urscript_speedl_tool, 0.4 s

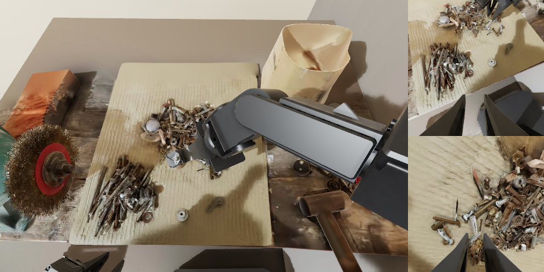R 21 463 175, -18 97 14, -40 -20 90, 19. L -133 370 -39, 28 72 64, 92 0 -40, 24. Camera 507, 1 91 42, 100 -1 0

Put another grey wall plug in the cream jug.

speedl(in_tool([-0.014, -0.012, 0.046, 0.01, 0.04, -0.10]), a=5) # right
rq_move(210) # right
speedl(in_tool([0.001, 0.000, 0.000, 0.00, 0.00, 0.00]), a=5) # left
rq_move(195) # left
